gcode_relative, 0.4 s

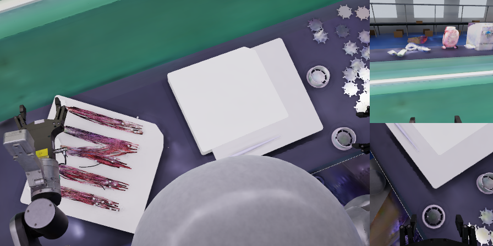R 166 -430 93, 35 51 -79, 82 -57 0, 68. L 468 224 150, 95 -16 -25, -16 -99 1, 69. Camera 103 31 1065, 23 -9 -97, -37 -93 0

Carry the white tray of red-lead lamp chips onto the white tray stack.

T1 G91 G1 X21.3 Y45.1 Z1.2 A3.6 B6.3 C-5.2 S61.8
T2 G91 G1 X-6.0 Y8.2 Z-6.4 A-1.8 B5.0 C-3.8 S69.4
